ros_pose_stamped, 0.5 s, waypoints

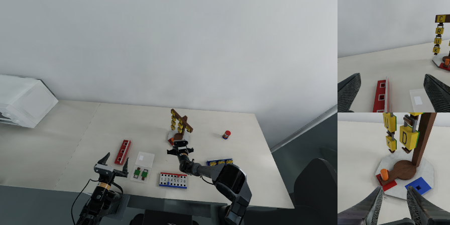R 345 -25 91, 81 20 -55, 21 -98 -4, 38. L 177 294 212, 98 -8 -17, -10 -98 -15, 100. Camera -56 18 917, 63 4 -78, 10 -100 2
right_pose: {position: {x: 0.3448, y: -0.0245, z: 0.0909}, orientation: {x: -0.877, y: -0.085, z: -0.468, w: 0.070}}
right_gripper: {position: 0.0383}
left_pose: {position: {x: 0.1774, y: 0.2943, z: 0.2121}, orientation: {x: -0.760, y: 0.086, z: -0.644, w: 0.023}}
left_gripper: {position: 0.0996}

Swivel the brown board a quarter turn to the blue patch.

right_pose: {position: {x: 0.3903, y: 0.0125, z: 0.0544}, orientation: {x: -0.882, y: -0.090, z: -0.461, w: 0.044}}
right_gripper: {position: 0.0384}
